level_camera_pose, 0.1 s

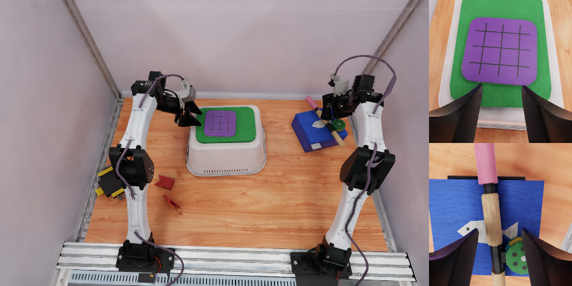R 470 842 632, -18 80 58, 96 2 27, 54. L -69 746 553, 93 37 1, 0 1 -100, 48. Camera 970, -1 86 51, 100 1 0
R617710408482580558596502527054 L483686388593537501500501400048

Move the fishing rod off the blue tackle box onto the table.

R615707410480577561595500530053 L483686388593536500500501400047
